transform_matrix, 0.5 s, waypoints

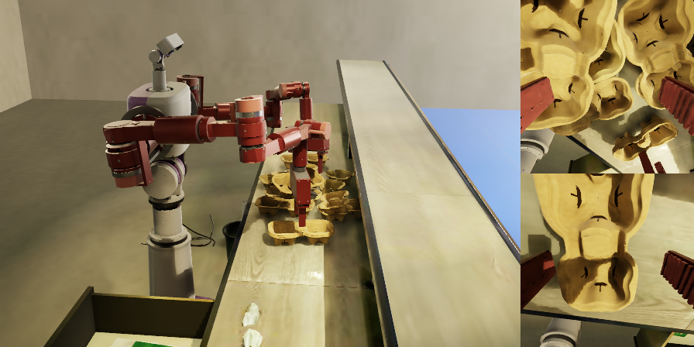R 474 -120 99, 2 0 -100, 18 -98 1, 92. L 494 191 154, 7 -12 -99, 86 -49 12, 92. Camera 515 -1777 851, -10 93 -34, 99 10 0
right matrix: 0.984 0.178 0.024 0.474 0.178 -0.984 -0.002 -0.120 0.024 0.007 -1.000 0.099; gripper: 0.092
left matrix: 0.502 0.862 0.069 0.494 0.862 -0.491 -0.125 0.191 -0.073 0.122 -0.990 0.154; gripper: 0.092

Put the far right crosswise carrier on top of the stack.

right matrix: 0.983 0.181 0.027 0.447 0.182 -0.983 0.000 -0.268 0.026 0.004 -1.000 0.168
left matrix: 0.103 0.958 0.269 0.566 0.965 -0.031 -0.261 0.149 -0.242 0.287 -0.927 0.108
